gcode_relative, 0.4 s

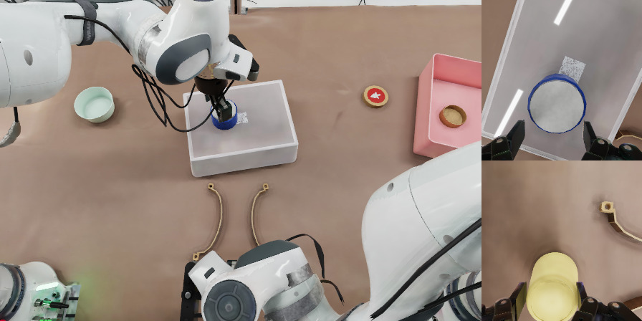R 0 6 78, 2 2 -100, 100 0 2, 57. L 445 56 171, 0 0 -100, -86 -50 0, 66. Camera 19 -15 867, 37 1 -93, 0 -100 0

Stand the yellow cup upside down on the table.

T1 G91 G1 X0.9 Y0.5 Z0.9 A0.1 B-0.1 C0.0 S70.7
T2 G91 G1 X0.8 Y-0.3 Z-3.9 A0.0 B-0.1 C-2.7 S84.5
